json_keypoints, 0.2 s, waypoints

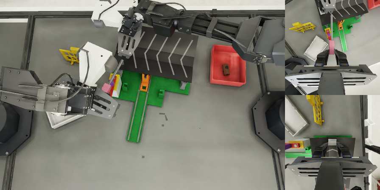R 252 61 74, 6 32 -95, 98 -21 0, 32. L 38 114 174, 30 -17 -94, -45 -89 2, 19. Camera -146 -1 780, 30 0 -95, -1 -100 0
{"right": {"points": [245.0, 22.7, 187.4, 227.0, 66.0, 73.9, 277.8, 55.3, 73.7]}, "left": {"points": [2.1, 134.5, 286.1, 29.1, 96.2, 173.9, 47.0, 131.3, 173.1]}}

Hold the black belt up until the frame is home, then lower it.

{"right": {"points": [243.4, 24.6, 185.7, 242.5, 66.7, 72.9, 262.1, 62.6, 73.0]}, "left": {"points": [7.3, 176.0, 285.1, 33.6, 144.2, 172.0, 44.5, 161.0, 171.6]}}
